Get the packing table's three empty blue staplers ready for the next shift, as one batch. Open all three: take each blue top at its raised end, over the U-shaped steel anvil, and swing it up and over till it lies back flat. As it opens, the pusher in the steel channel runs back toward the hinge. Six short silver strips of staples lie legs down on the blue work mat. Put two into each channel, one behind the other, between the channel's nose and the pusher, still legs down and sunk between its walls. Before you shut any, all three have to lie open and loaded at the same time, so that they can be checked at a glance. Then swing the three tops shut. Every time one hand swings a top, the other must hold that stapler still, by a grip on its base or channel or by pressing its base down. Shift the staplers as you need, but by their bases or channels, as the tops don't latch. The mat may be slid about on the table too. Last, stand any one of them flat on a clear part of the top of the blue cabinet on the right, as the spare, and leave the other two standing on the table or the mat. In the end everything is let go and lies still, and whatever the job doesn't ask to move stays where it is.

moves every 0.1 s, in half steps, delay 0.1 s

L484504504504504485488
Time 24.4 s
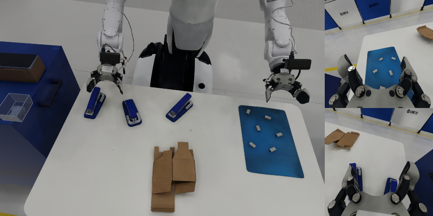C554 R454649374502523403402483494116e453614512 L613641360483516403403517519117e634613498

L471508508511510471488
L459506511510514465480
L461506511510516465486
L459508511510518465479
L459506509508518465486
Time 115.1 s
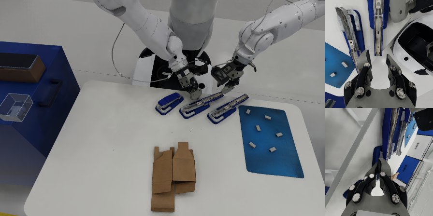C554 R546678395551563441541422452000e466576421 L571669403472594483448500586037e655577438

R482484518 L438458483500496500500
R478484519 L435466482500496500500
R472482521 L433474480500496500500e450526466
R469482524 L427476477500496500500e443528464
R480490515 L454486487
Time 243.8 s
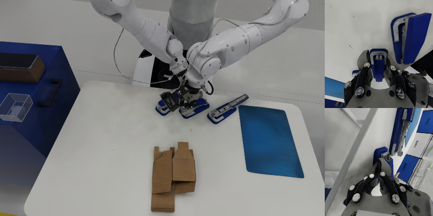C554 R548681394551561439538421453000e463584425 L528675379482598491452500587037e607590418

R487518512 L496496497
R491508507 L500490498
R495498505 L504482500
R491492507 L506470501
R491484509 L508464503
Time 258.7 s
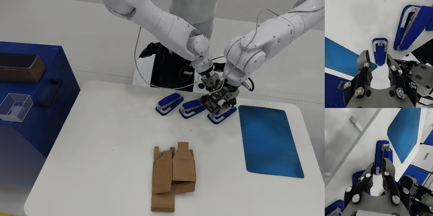C554 R570674392552575458550434444020e474580421 L562663372493600496444499583040e629580418

R471470489521504508518 L533454456496498500506
R461470493530506513516 L539454453498500498505
R474472485517504506510e478482499 L528466464
R474474483517504506518e480486500 L519468470496498500506
R459478493527506511516 L523468471498500502505e509468495
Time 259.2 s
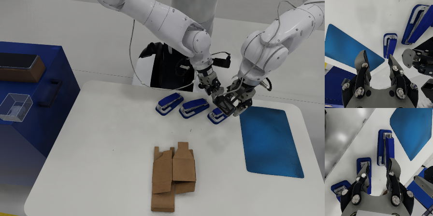C554 R561667392543587475553453429049e468571419 L570653364493600496443500582050e632572417

R451470480530510513516 L524466467498498502507e507462493
R451470476530510515507 L521470469496498498505
R451476476528510515500 L508482483
R457480475522508514500 L503490492
R470486481515506510500 L501494494
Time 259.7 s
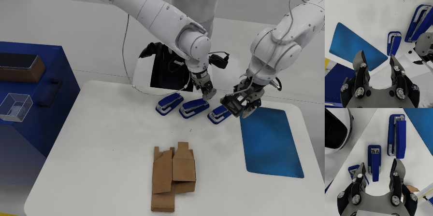C554 R549662390530595498552482416067e466566418 L574648360493600495443500582058e633567416

R476496487513504509500 L501494494e500480496
R479504490513504509500 L499492494e499476494
R481508490513504509500 L503492490
R483508492511504507500 L497494494
R489506495507502505500e519484494
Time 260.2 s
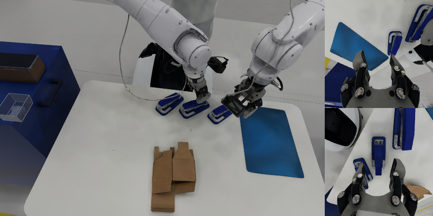C554 R544662387524597508550495413067e469565417 L574648359493600495443500582058e633565415

R494510499e519482494
R496510497500500502500
R496514497 Le498480496
R500512498502500502500 Le498480496
R500508502e514494496 L504500498
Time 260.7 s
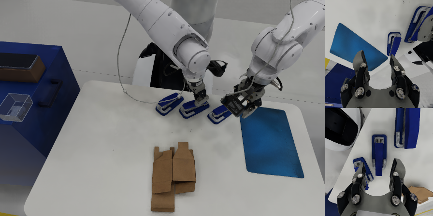C554 R542665387521597511549499413067e472563417 L574647359493600495443500582058e633563415

Re508490497
R496498498
hold
hold
hold
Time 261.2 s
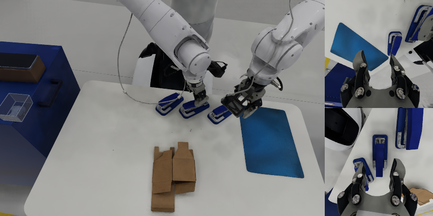C554 R542666387521597512549500413067e474563416 L574647359493600495443500582058e633562415

hold
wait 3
R502514496
R503526494
R504544498
R502548502
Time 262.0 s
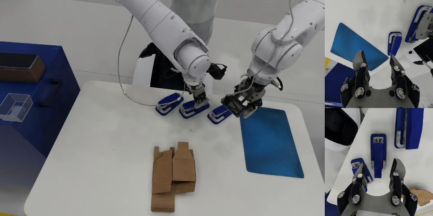C554 R542667386521597512549500413067e475564417 L574647359493600495443500582058e633562415

R500536504e522510501
R500528504e522504499
R500526498
R500526498
R500522502
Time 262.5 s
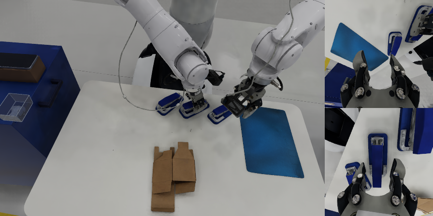C554 R543676386521597512549500413067e479568417 L574647359493600495443500582058e633562415

R500518502
R502516502
R502516504e518498500
R502514502e518494498
R498512498
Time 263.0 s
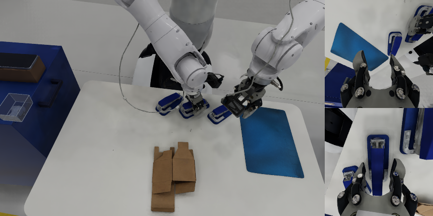C554 R543681387522597513549501413067e482570418 L574647359493600495443500582058e633562415

R500510496
R502508500500500500473
R500506502500500500473
R500502502500500500482
R502502502500500500487
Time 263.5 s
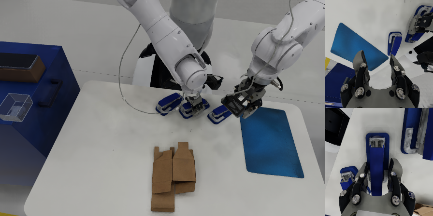C554 R543682386521597512549500413054e483571418 L574647359493600495443500582058e633562415

R502502502500500500487
R500502502500500500487
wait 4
R500484502
R500468502
R492444501
R484428498
R458422503
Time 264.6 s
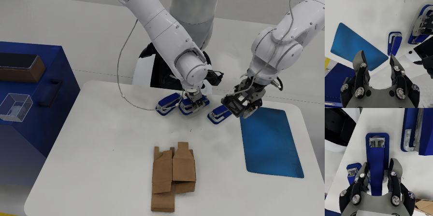C554 R541675387520597513549501413054e479565417 L574647359493600495443500582058e633562415

R437420510
R427438511
R431454510
R433464514e445450515
R457474507e471460510
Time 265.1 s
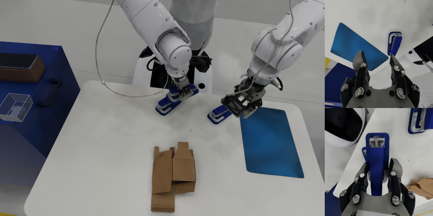C554 R526661390521597512549501413054e463551418 L574647359493600495443500582058e633562415

R452478506498502500490
R441478511
R427474515500504500490
R455480509
R453482508500506500490
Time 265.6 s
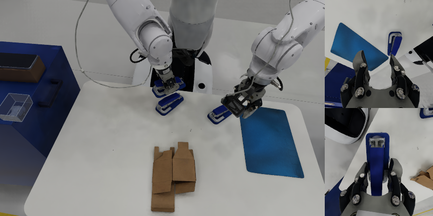C554 R512656393521597512547500412054e452544422 L574647359493600495443500582058e633562415

R441482513500510500490
R427480513500512502490e450468534
R453484510500506500490e472474521
R453484508498506500490
R441484511498508500490
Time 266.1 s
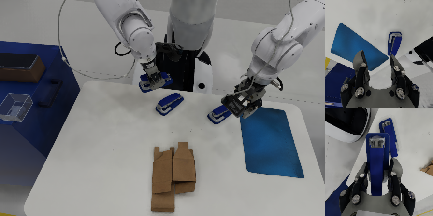C554 R499653396522597510541501409054e442539429 L574647359493600495443500582058e633562415

R427482515500512500490
R453486510500508500490
R453486510500506500490
R441484513500508500490
R427484515500512500490
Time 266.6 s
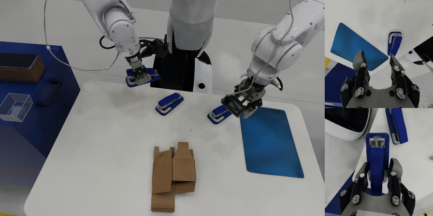C554 R487650399522597509535501406054e433536436 L574647359493600495443500582058e633562415

R455488507500508500490e479482529
R455488507498508500490e483480528
R441486511498508500490
R427486515500510500490
R453488510500508500490
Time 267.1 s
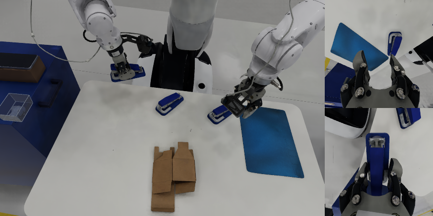C554 R470648403522597507527501404054e425533447 L574647359493600495443500582058e633562415

R453488508500508500490
R441486513500508498490e483486540
R427486515498512498490e481484547
R448490506498508502490
R450490506500508500490
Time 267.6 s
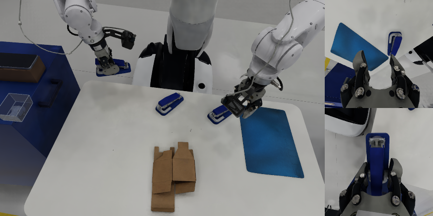C554 R456646407523597505520501402054e420531457 L574647359493600495443500582058e633562415

R441488509500508500490
R425488511498512500490e490484537
R452488506498508498490e506472513
R447488508500508502490
R437488512500510502490
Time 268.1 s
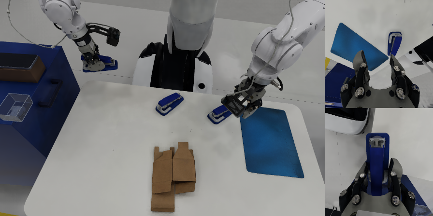C554 R443644410524597504513501401054e418529464 L574647359493600495443500582058e633562415

R425488513498512500490
R450490506498508500490e512472499
R450492506498508500490e520462483
R433490514502508502490
R420492518502512502490
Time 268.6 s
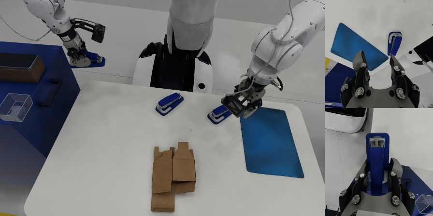C554 R429642413524597502506500400054e418525466 L574647359493600495443500582058e633562415

R448490506498508500490e509482495
R449492508498508500490e514480486
R435490516502508502490
R420494520502512502490
R449494510500508500490
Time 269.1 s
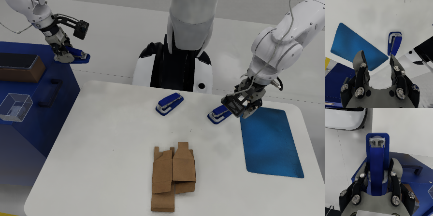C554 R414640416524597500498500400054e419522466 L574647359493600495443500582058e633562415

R449494508500506500490e505498487
R439492509e506500483
R418494518500504504490
R449496512
R451496512
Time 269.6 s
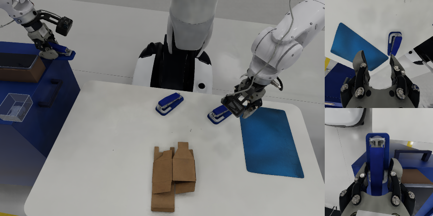C554 R400639419525597499495500400054e419524465 L574647359493600495443500582058e633562415

R441496513
R431498514
R433498516e494528485
R431498514
R447500512
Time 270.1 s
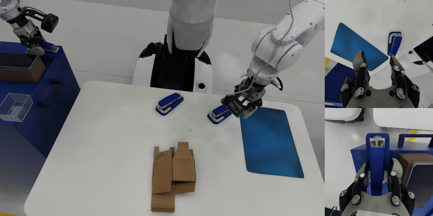C554 R387638422525597498494500400054e418528464 L574647359493600495443500582058e633562415

R451504510
R453504508
R459504509
R467508508
R472510503
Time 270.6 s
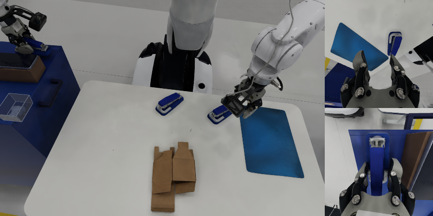C554 R374639425524597499494500400054e416537461 L574647359493600495443500582058e633562415

R472512505
R482508504
R490510501
R496512498
R498514498
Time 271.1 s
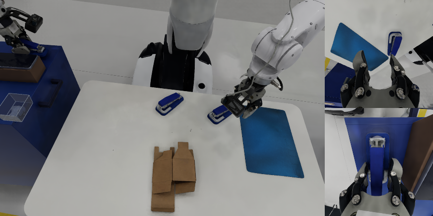C554 R370642426524597499494500400054e416543459 L574647359493600495443500582058e633562415

R498512498
R500512498
R500512498
R500508498500500500515
R498502498500500500515
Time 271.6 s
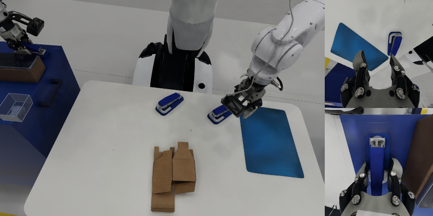C554 R370645426524597499494500400055e416546459 L574647359493600495443500582058e633562415

R500500498500502500511
hold
R502498496
hold
hold
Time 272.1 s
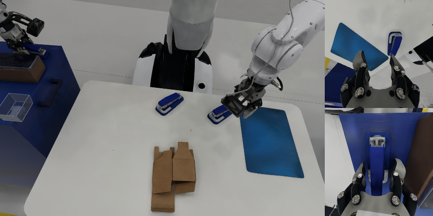C554 R369645426524597499493501400067e416546459 L574647359493600495443500582058e633562415

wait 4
R500484500
R500468500
R498450502
R500440502
R500440500
R500444500
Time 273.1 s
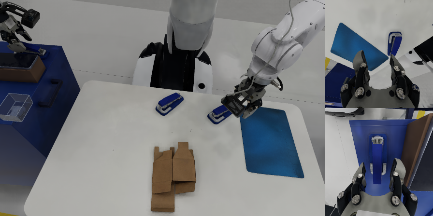C554 R370635426524597499493501400067e416539461 L574647359493600495443500582058e633562415

R498456502
R498466502
R498482502
R498494502
R498502504
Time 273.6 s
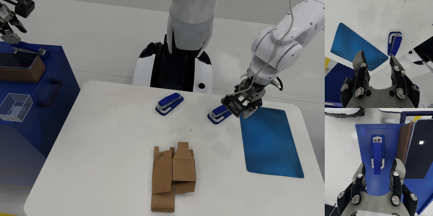C554 R370626425524597498493500400067e417534462 L574647359493600495443500582058e633562415

R498502504
R498502504
R498502504
hold
hold
